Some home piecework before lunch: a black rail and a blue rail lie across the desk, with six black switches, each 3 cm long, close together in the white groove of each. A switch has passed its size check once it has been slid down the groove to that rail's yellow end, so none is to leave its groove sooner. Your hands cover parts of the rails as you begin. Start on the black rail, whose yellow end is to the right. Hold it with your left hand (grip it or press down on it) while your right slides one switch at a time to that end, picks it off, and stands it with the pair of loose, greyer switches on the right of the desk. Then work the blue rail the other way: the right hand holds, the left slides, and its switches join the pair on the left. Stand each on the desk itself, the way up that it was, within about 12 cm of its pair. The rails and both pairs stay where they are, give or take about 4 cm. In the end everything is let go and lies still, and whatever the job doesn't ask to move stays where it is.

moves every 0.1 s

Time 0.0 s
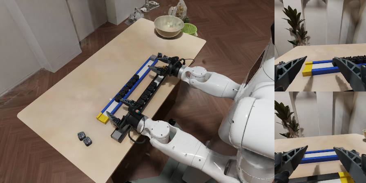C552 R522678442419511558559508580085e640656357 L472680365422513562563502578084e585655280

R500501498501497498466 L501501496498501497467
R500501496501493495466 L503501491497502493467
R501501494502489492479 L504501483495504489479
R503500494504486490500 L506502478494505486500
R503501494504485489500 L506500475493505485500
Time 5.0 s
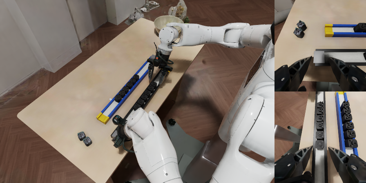C552 R525691413477590463415500553052e617624429 L478693334458587527553500585052e533629244

R498506495e497497502 L497506503
R498506495e498495502 L498506503
R499503499 L498504502
R499502500 L499503502e496497501
R500501500500500500471 L500501501500500500467e496496500
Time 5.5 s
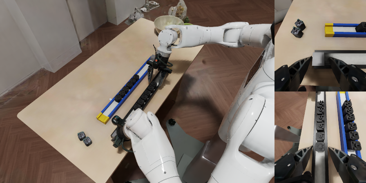C552 R524693411477590463415500553052e616623429 L477695335458587527553499585052e532630245

R500501500500500500471 L500500500499500501467
R500501500500499500483 L500500500500500501480
R500501500500499500493 L501500501500500500487
R500501499500500500493 L501500500500500500487
R500501499500500500493 L500500500500500500487
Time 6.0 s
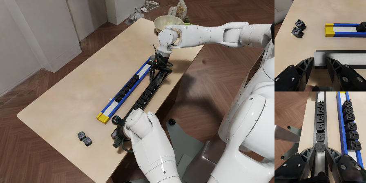C552 R524693411477590463415500552031e616623429 L477696335458587526553500585033e532630245

hold
hold
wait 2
R501499501500500500470
R501497502
R507497512
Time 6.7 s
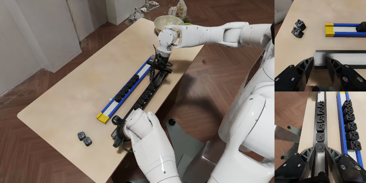C552 R524693412477590463415500552030e617623430 L477696335458587526553500585033e532630245

R513498522
R517499529
R518499530
R519499531e513487508
R518499531e512487508
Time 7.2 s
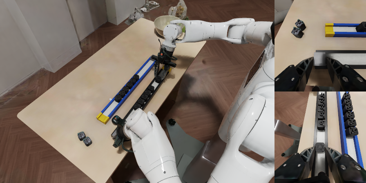C552 R532693424477590462414500551030e622620432 L477696335458587526553500585033e532630245

R518498533
R518499532
R518498531
R518498531
R518498532
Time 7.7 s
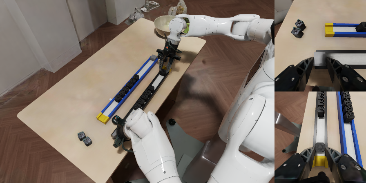C552 R541693438477590462414500551030e627616434 L477696335458587526553500585033e532630245

R518498531
R517498529
R515498526e503488505
R508498516e501489505
R504492510
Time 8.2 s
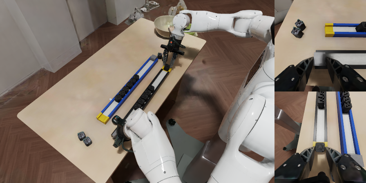C552 R547693448477590462415500552030e628613436 L477696335458587527553500585033e532630245

R501486504
R500475502
R500467502
R499476503
R499489503
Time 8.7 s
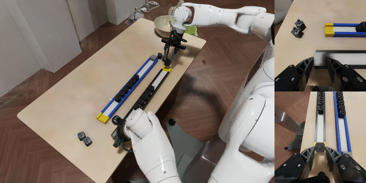C552 R547684448477590463415500552030e630609437 L477696335458587527553500585033e532630245

R500497501
R500498501
R500498501
R500498501e501495502
Re501495502
R500499502
hold
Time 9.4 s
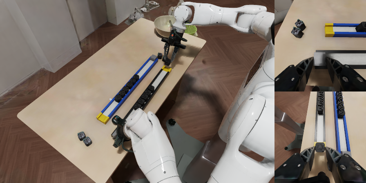C552 R547683449477590463415500552030e630608437 L477696335458587527553500585033e532630245

hold
hold
hold
hold
hold
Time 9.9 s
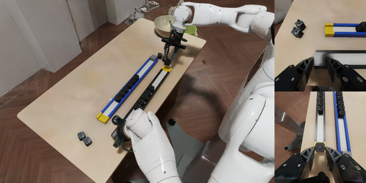C552 R547683449477590463415500552030e630608437 L477696335458587527553500585033e532630245

R502500506500503500490
R504500512500506500490
R508500523500512500490
R510501530500515500490
R512501533500516499490
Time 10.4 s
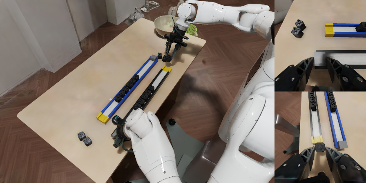C552 R549683458471590467425500566030e633607437 L477696335458587526553500585033e532630245

R511501533500516500490
R510501532500516500490
R512501532499516499490
R511501532499516500490
R510501533500516500490e502495501
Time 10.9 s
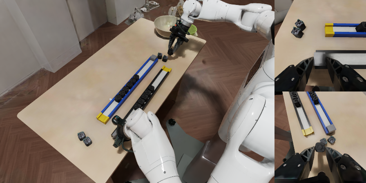C552 R554683475463590476446500584031e634606437 L477696335458587526553500585033e532630245

R511501533500516500490e501495501
R511499534501516499490
R510500530500517500490
R507502526500518500490
R508511523500513499490
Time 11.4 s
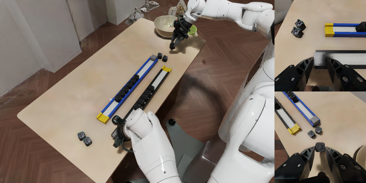C552 R558683489458590488471500596031e635605438 L477696335458587526553500585033e532630245

R507516519500506500490
R503513510
R500514502
R499515499
R499517498
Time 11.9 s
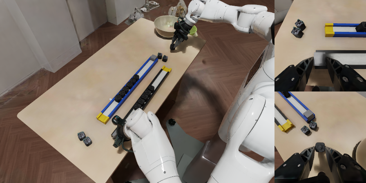C552 R560690494457590490477499597031e630608437 L477696335458587526553500585033e532630245

R499514498
R499512497
R500509498
R500509498
R500509498
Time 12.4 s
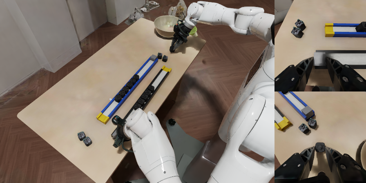C552 R560694494457590490477499597031e628610437 L477696335458587526553500585033e532630245

R500510498
R500508498
R499505498
R499503498
R499502498
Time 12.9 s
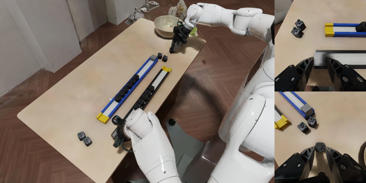C552 R560696494457590490477499597031e626611436 L477696335458587526553500585033e532630245

R500502499
R500502498
R500502499
R500501499
hold
hold
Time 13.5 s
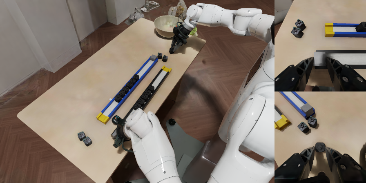C552 R560697494457590490476500597031e626611436 L477696335458587526553500585033e532630245

hold
hold
R500499500500500500514
R500498501500500500513
R500490501500500500511
R500482501
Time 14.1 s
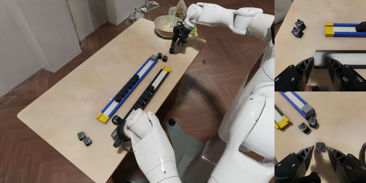C552 R560695493458590490477500597042e628610436 L477696335458587526553500585033e532630245

R495478491
R491477482
R489486473500493500509
R489495471500488500509
R487499469500488500505
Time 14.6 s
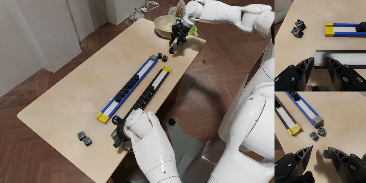C552 R555688483458590486467500595051e635607437 L477696335458587526553500585033e532630245

R487499467500490500500
R487500467500491500500
R487501467500491500500
R486500467500491500500
R486500466500491500500
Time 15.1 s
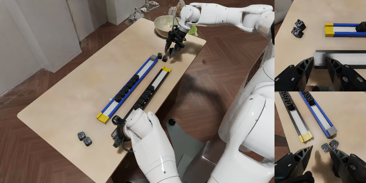C552 R548687466461590479453500588051e636608437 L477696335458587526553500585033e532630245

R486500466500491500500
R485500466500491500500
R484500466500491500500
R484500465500491500500
R483499465500491500500e492509498
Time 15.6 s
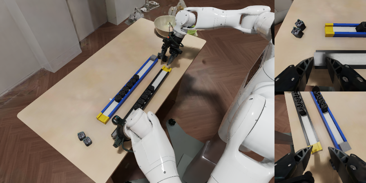C552 R541687450465590474440500580051e634609437 L477696335458587526553500585033e532630245

R483498465500491500500e490510497
R483499463499491501500
R484500463500490501500
R484500464500490500500
R483499464500490500500
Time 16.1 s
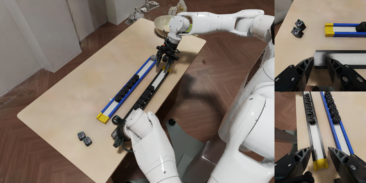C552 R534687433470590469428500570051e629612436 L477696335458587526553500585033e532630245

R482497465500491500500
R483497464499491500500
R489498477499494501500
R490499481500495501500
R490499481501495500500
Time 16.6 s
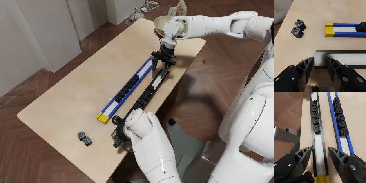C552 R529687422473590466422500562051e623614435 L477696335458587526553500585033e532630245

R489498477500494500500
R493498486500496501500
R494499489500497501500
R494499489500497500500
R494499488500496500500
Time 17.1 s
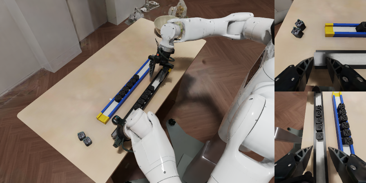C552 R525687414475590464418500557051e619615434 L477696335458587526553500585033e532630245

R495499491
R496499492500498500500
R495499492
R495499492500498500500
R496499492500497500500
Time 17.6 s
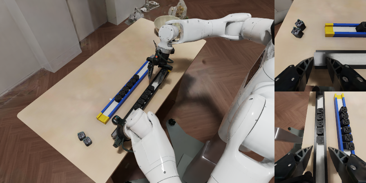C552 R523687410477590463415500553051e616615433 L477696335458587526553500585033e532630245

R497499495
R498499498
hold
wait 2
R496507495
R493514490
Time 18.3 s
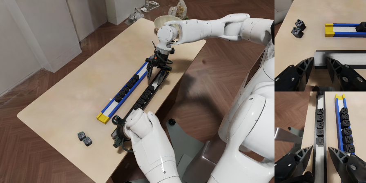C552 R522687409477590463415500552051e615616433 L477696335458587526553500585033e532630245

R493518486
R494517486
R496511491
R498505495
R499502499500501500472
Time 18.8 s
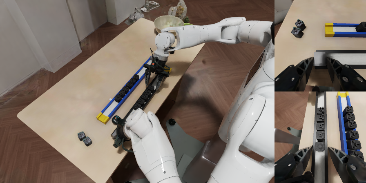C552 R520693405477590463415500552045e612619431 L477696335458587526553500585033e532630245

R500501500500501500472
R501501499500500500484
R500500499500500500493
R500500500500500500493
R500500500500500500493
R501499502500500500470
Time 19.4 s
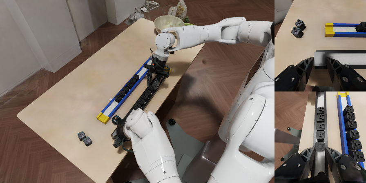C552 R520693404477590463415500553031e612619431 L477696335458587526553500585033e532630245

R502497503
R508498512
R512498521
R516499528
R517500530
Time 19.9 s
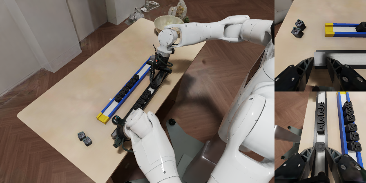C552 R525693412477590462414500552030e616617433 L477696335458587526553500585033e532630245

R518500531
R519500531
R519500531
R518500530
R518500530
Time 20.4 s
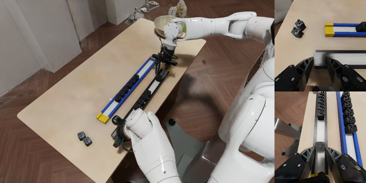C552 R533693426477590462414500552030e623614435 L477696335458587526553500585033e532630245

R518500530
R518500531
R518499530
R517499530
R517499530
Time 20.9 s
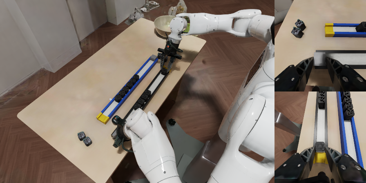C552 R542693440478590462414500552030e627612436 L477696335458587526553500585033e532630245

R516499528
R514498525
R508498515
R502492506
R500487501
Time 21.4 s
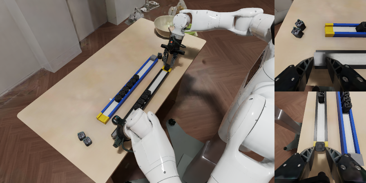C552 R547692448478590463415501552030e628611436 L477696335458587526553500585033e532630245

R499476501
R499468501
R498477502e505486504
R499491502e502491503
R501498502
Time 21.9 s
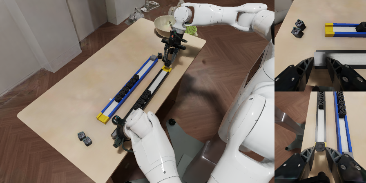C552 R547684448477590463415501553030e630606438 L477696335458587526553500585033e532630245

R499498501
hold
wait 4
R501500508500504501490
R501500515500508501490
R504500526500514499490
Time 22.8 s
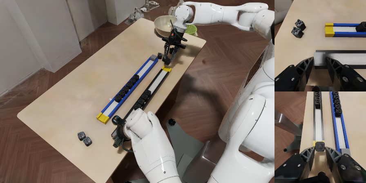C552 R547683452474590465419500559030e631606438 L477696335458587526553500585033e532630245

R504501533500517499490
R504500537500518500490
R504500536500518500490
R504501536500519500490
R504501536500519500490
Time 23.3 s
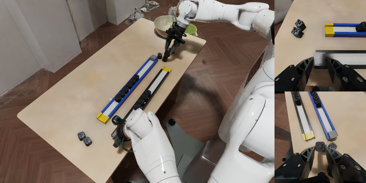C552 R548683470464590475442500582030e631606438 L477696335458587526553500585033e532630245

R504501535500518500490
R503501534500518500490
R501501531500519500490
R500502529500519500490
R501509524499513500490
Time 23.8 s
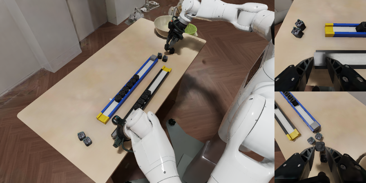C552 R550684487458590488472499596030e629606438 L477696335458587526553500585033e532630245

R501516520499508500490
R499512511500504500490
R498512503
R499515499
R500517498
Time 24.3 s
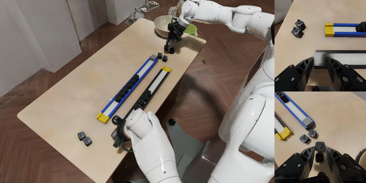C552 R550690492457590491477499597030e624609437 L477696335458587526553500585033e532630245

R500515497
R500512498
R500510498
R499509498
R499509498
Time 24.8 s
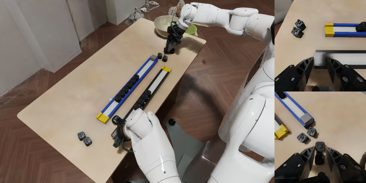C552 R550695492457590491477499597030e622611436 L477696335458587526553500585033e532630245

R500510498
R500508498
R500505498
R499502499
R500502499
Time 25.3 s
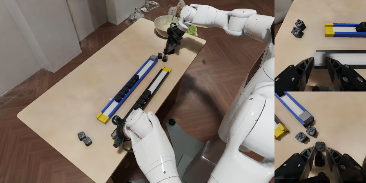C552 R550697492457590491477499597030e620611436 L477696335458587526553500585033e532630245

R499501498
R499501498
hold
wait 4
R500499500500500500514
R500498500500500500513
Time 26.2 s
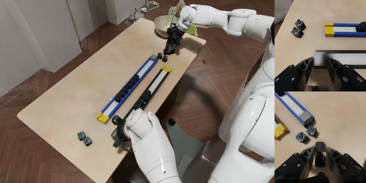C552 R550697491457590490477500597036e621611436 L477696335458587526553500585033e532630245

R500490500500500500511
R501482501
R497477492
R493477482
R492486473500493501509
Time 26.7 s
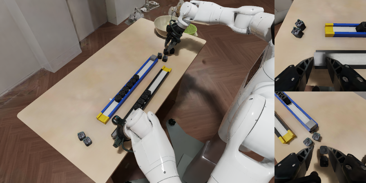C552 R547689485457590490476500597044e627609437 L477696335458587526553500585033e532630245

R493494471500488500509
R491499468500488499505
R489499466500490500500
R489499465500491500500
R490500466500492500500
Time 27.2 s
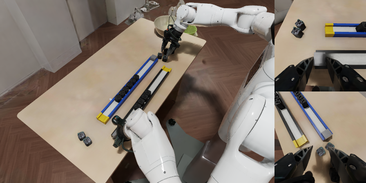C552 R542688469460590482458500591050e631609437 L477696335458587526553500585033e532630245

R489500466500492500500
R490500466500491500500
R490499466500491500500
R489499465500491500500
R488500464500491500500
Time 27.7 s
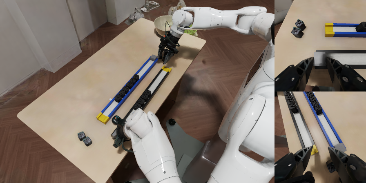C552 R536687452463590476445500584050e631610437 L477696335458587526553500585033e532630245

R487500463500491500500e494508497
R487500463500491500500e492509497
R487499462499491500500
R488499463499491500500
R487499463500491500500
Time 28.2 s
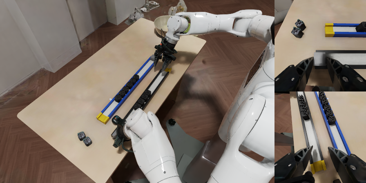C552 R530688434467590471433500574050e627613436 L477696335458587526553500585033e532630245

R486498464500491500500
R486498463500490500500
R486498464500490500500
R487497463500491501500
R487497466500492501500
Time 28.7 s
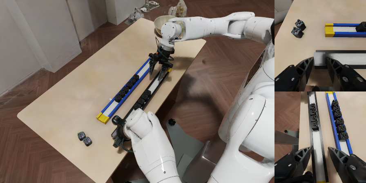C552 R524687417472590466422500563050e620615434 L477696335458587526553500585033e532630245

R489498472500493500500
R491498477500494500500
R495498487500496500500
R496499489500497500500
R496499490500497500500
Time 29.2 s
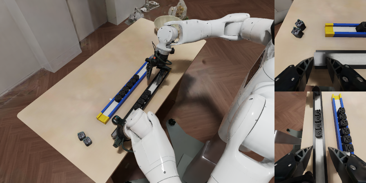C552 R521687408475590464418500557050e615616433 L477696335458587526553500585033e532630245

R496499489
R496499491500498500500e496505497
R497499492
R497500490499498500500
R498500491
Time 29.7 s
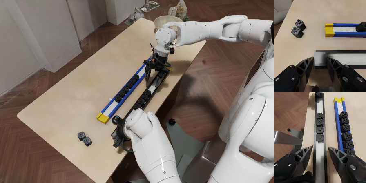C552 R519687404476590463416500554050e612617432 L477696335458587526553500585033e532630245

R498500492500498500500
R499500496
R499499498
hold
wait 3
R496507493
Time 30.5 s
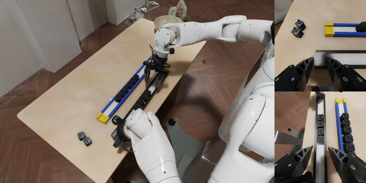C552 R519687402477590463415500553050e612617432 L477696335458587526553500585033e532630245

R492514487
R491518483
R491518484
R495511489
R499505494
